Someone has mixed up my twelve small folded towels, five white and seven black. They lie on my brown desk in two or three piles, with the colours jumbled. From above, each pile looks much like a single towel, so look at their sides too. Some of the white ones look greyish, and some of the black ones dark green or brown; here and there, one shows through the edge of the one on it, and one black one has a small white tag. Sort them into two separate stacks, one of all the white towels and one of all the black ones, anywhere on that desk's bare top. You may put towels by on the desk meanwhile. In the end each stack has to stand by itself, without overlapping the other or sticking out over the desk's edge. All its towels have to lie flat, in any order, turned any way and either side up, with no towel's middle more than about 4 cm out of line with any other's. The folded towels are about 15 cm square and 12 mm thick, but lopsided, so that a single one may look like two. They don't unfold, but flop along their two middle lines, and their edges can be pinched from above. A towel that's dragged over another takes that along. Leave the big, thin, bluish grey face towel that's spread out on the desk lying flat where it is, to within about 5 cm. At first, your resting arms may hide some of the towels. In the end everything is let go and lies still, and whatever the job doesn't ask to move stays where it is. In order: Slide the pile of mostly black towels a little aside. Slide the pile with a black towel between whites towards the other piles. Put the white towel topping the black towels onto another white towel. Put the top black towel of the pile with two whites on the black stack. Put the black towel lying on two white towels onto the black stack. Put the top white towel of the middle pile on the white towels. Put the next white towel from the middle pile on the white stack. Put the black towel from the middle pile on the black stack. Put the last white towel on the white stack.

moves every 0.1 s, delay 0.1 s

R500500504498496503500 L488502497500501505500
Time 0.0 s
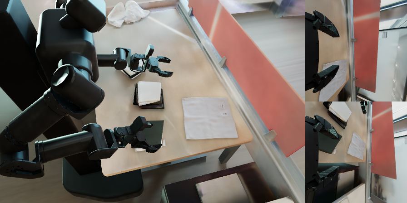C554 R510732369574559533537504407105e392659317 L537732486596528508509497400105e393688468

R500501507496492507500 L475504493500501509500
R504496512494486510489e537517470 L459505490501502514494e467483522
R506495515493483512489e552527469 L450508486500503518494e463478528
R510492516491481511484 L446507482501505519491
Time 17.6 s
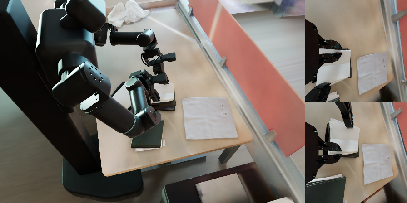C554 R511755443542590508499509400011e487680354 L525755478541591491490494401010e426681499

R478476502500486500490 L459476504500485499490
R468492503500479500490 L443491505500478499490e433511478
R460502500499476501490 L428503505500476501490e420500480
R461503501499476501490 L427505507501476501491
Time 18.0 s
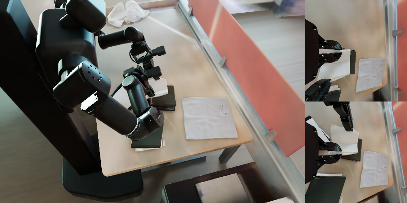C554 R499747445539590520526510404010e491677349 L504747478542591502517495402010e404684489

R462503500499477500490 L427504504500476500491
R462503500500477500490e502498493 L426504503500476500491
R462503501500477500490e502498495 L425504504501476501491
R462504500499478500490 L424504502500477502491
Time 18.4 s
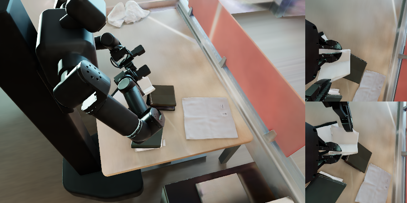C554 R482748446529590532557511418010e494675347 L476748479540590516549494413010e374675475

R465507500499477499490 L428507502500477502491e443449470
R468510501500477499490 L433510503501477502491e454449475
R479526498499486499490 L453525501501486501491
R490540496498495500490 L471538501500494501491
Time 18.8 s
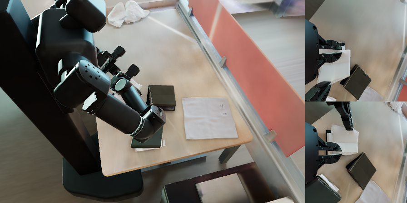C554 R469752448519589540578511439010e494675348 L452753480534590527572494430010e356661465

R498539493e483514498 L484536503e503502512
R503530494e484512495 L492528504e505506519
R503518496499502500520 L499515504501500500521
R502509496499501500520 L501507502501500500521
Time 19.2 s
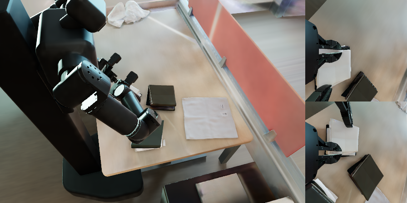C554 R469764447519590539579510439012e490678348 L448764480532591527573494432011e356660466

R500503499500501500516 L501502501501500500517
R501502499500501500506 L501500502501500500507e501500508
R500501498 L501499502e500499508
L501500502
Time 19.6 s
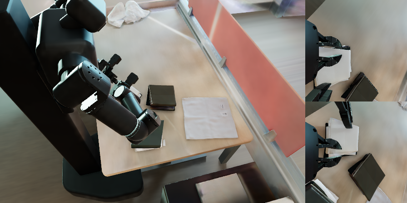C554 R469765447519590539578510439029e489678348 L448765480532591527573494432029e356661468

hold
L500499503
L500499502
L500499502
hold
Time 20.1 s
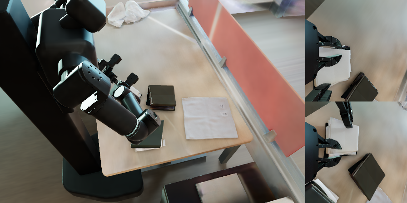C554 R469765446519590539578510438029e489678348 L448765480532591527573495432029e356661468

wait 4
R497485503 L504485496
R493470505 L509470491
R500463493501504499500 L515466479499505499500
R509465477501509499500 L517468470499510499500e502499514
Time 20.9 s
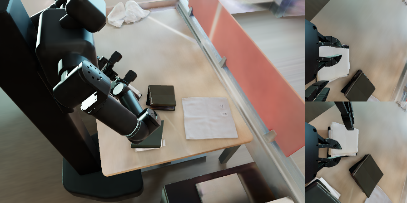C554 R467758446520590538577509437029e490678346 L450758478532590528573495431029e356660469

R514480454500516500508e488501451 L524480454499516500507e512513514
R515491442500521500508e477502441 L532491442499520500507
R513498434498522501509 L538495437499520499509
R514497435499522501505 L538495437499520498505
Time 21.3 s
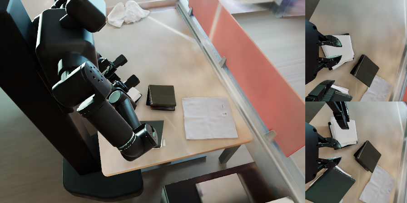C554 R474750423531590529556508418037e484676325 L461750457537591519552496415036e363668472

R516496435500522500506e472487444 L537496436499520499506
R515497434499522500500e470483447 L537496437499521499505
R514498434498522501506 L539495437499521499506
R515497434499522500500 L537495438499520499505
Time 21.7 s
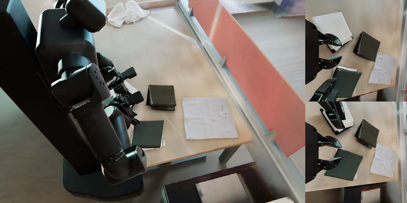C554 R481749400538590519531507405042e475671306 L473750435541591508529496404042e377680469

R515497440499520499505 L535495442499518499506e553526488
R512498446499517500500 L531496448499517499500e552521491
R510498462500512500500e484482479 L525496462500513499500
R507498473499509500500e487488486 L517497473500509499500
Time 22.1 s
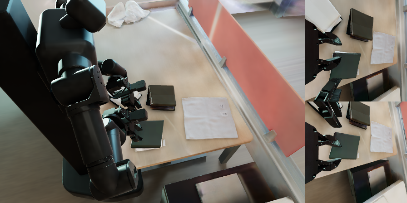C554 R486748376542591507504506400047e469661293 L485748413542591497504495400048e395690463

R503499487500505500500 L508499486500505499500e516504500
R502500497 L503499495e508502504
hold
hold
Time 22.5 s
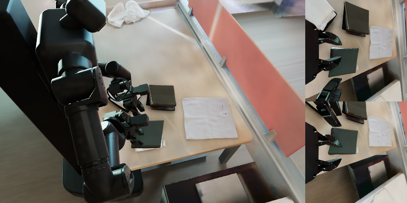C554 R488748371542591504498505400048e466659290 L488748409542590495498495400048e403692462

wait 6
R501510501500501500500 L513511499500501500500
R503520502500503500500 L526521499500503500500
R503531501499504500500 L536529500500504500500
R503536502499505500500 L538534500500504500500e545502514
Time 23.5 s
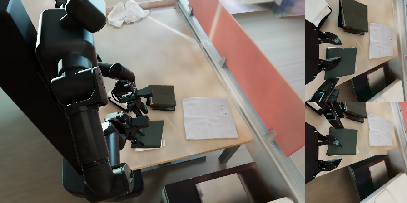C554 R489753372543590503496506400048e466661292 L495754408542591493495494400048e408692463

R501533501500503500500 L525531501e533500515
R499527500 L511527503
R499516497499500500460 L501516499501501500460
R498507498499500501460e493503501 L499506500501501500460
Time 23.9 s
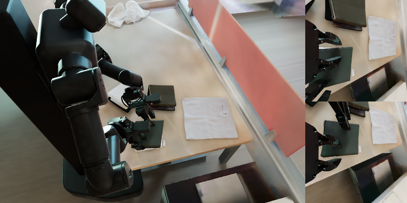C554 R490765373543590502492506400043e464667297 L503765408542591492493495400044e419693467

R498502499500500501462e494501499 L501500500500500500461e505499507
R499501500500501500481 L499500498499500500479e504499506
R500499503501500500491 L496500493498502501491
R501499503501500500491 L496501494499501501491
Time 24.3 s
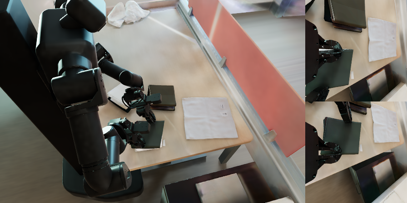C554 R489767372542591500492504400009e463668297 L504766410543590493493496400010e420693469

R502498503501500499491 L496500494499501501491
R502498503 L496501495
R502498503 L496501495
R502499503 L496500495
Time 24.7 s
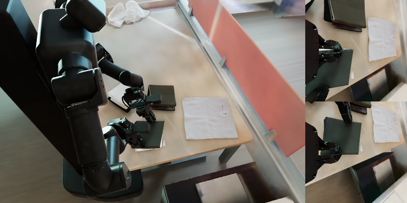C554 R489767371542591501492504400009e462668297 L504766409542590493493496400010e420693469

R502499503 L496500495
R502498503 L496501495
R502498503 L496501495
R502498503 L496501495
R502498503 L496501495
R502498503 L496501495
R502498503 L496501495
R502484503 L496486495
R502470504 L496472494
R507460513 L502462505
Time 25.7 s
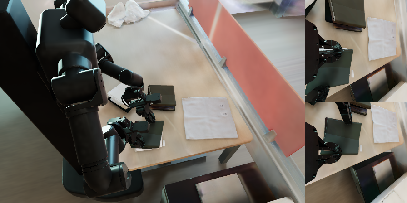C554 R488763372542591501492505400009e463668296 L503762408542591493492495400010e420693469

R510457520 L507460520
R517469539501498499491 L515472545e508494532
R520483555502497499491 L519486562e509490546
R525490563502498498491e506535545 L525493576503497498491
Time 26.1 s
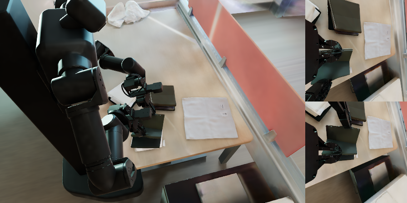C554 R491750384541591503494506400009e467670300 L505750416540591489491492401010e421691475

R525493563501498499491e504534550 L525492572502498498491
R523495563 L524493573502498499491
R523494562501499499491 L525492574502498499491
R523494563501498499491 L525493575503498499491
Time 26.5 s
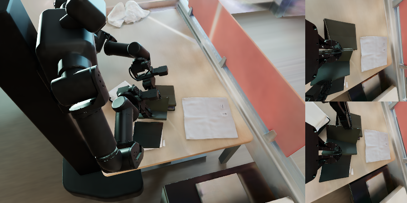C554 R501747414542591507498508400009e470683324 L514747446541591489492492401010e424685493

R522494563501498499491 L525492575503498499491
R520499557500498500491e500510555 L523497568503498499491
R518505550500498500491e500505550 L521502564503498498491
R511523531 L515517544
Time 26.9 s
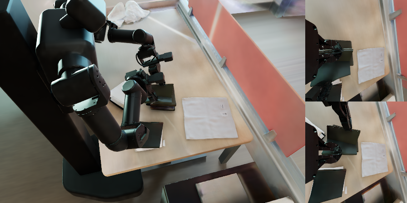C554 R508746436542590510501510401009e473687343 L520747468541591490492492401010e426678504

R506536515 L510531530503498499491
R500537501 L504531514
R497528496 L501525510
R497517497499500500521 L500514504500500500521
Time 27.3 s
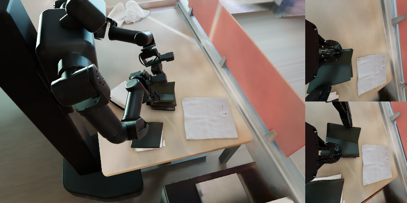C554 R511758442542590510501510401009e471688351 L524759479542590493494495400010e427676507

R497508499499499500521 L500507500500501500520
R498503501500499500518 L501502500500500500517
R499502499499500500507 L504499504501499499507
R499502498 L505497505
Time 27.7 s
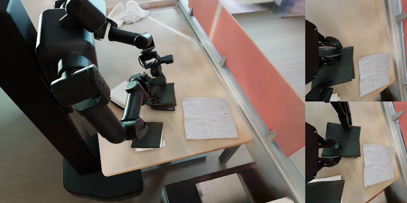C554 R510760442542590510502510401029e471688352 L522761477541591491493494400029e427676507

R499501498 L505497506
R499501498 L504497506
R499501498 L504497506
L503497505
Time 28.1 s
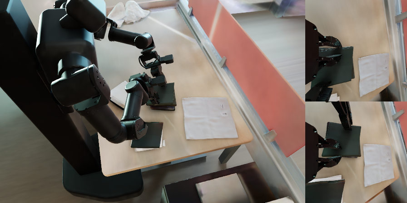C554 R510760442542590510502510400029e471688352 L523761477541591492493494400029e427676507

L503498503
L502498502
L501499502
hold
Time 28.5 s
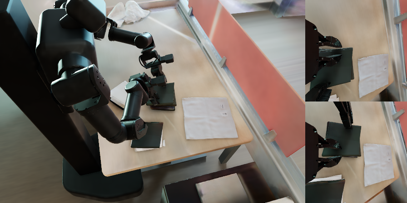C554 R510760442542590509502510400029e471688352 L523761478542590492493495400029e427676507

hold
hold
R500486501 L500485497
R500472502 L499471494
R497465493 L494468483
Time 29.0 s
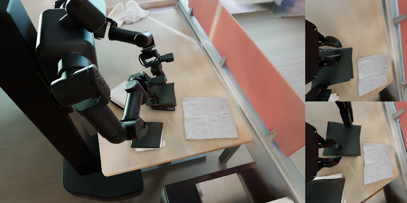C554 R510757441542590508501508400029e471688350 L523757478542590492493495400029e426676507

R494467478 L487471474
R486484458500501501507 L477486455499500501507
R480497447500501501507 L472498445499500500507
R477504440499501501509 L465506435498500501509
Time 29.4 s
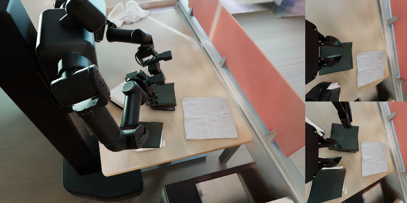C554 R506748426543590508500508400034e470686336 L517747463543590494495496400034e422680502

R476503441499501501506 L465506435498500501505
R475504441499501501507e470486445 L465506434498501501506
R475504440e468481445 L465506437
R475505438499501501506 L465505435498500501507
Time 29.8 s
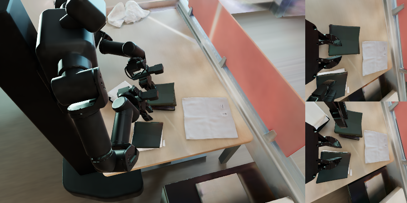C554 R498749405543590506499507400041e463682316 L506749442543590495495496400040e416686491

R477504439 L465505435498500501505e479513458
R479503445499501501505 L467504441499500501506e481509462
R480503450 L469504446
R485502464499501501500e486475475 L478503460
